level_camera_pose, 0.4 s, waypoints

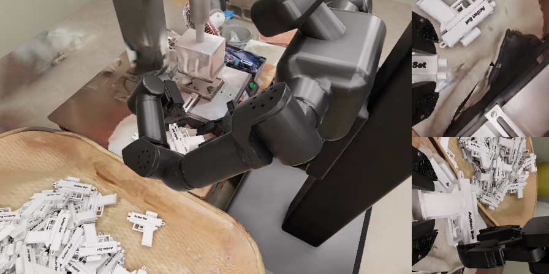R -24 860 610, -89 42 -15, -20 -6 98, 40. L -132 849 665, -10 97 22, 92 1 39, 38. Camera 975, 0 81 59, 100 0 0
R494715403411542485480494598040 L467712416490597522592501539038

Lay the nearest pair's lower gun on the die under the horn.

R494715403411542485480493598000 L467712416490597522592501538060
